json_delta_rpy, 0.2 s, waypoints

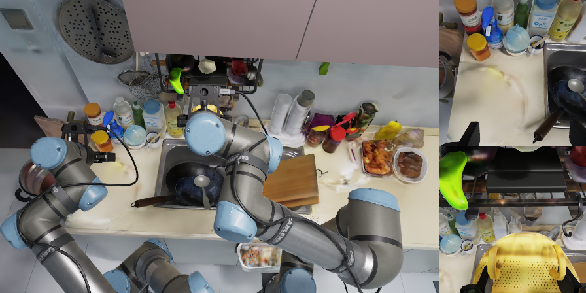R 401 10 623, 69 -1 -72, 0 -100 1, 67. L 377 365 426, 47 -2 -88, 1 -100 3, 88. Camera -117 6 1314, 52 -4 -85, -1 -100 4

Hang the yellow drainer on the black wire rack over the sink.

{"right": {"position": {"x": 0.2, "y": 0.3, "z": 0.0}, "rotation": {"roll": 0.1, "pitch": 0.0, "yaw": 0.1}, "grip": 0.31}}
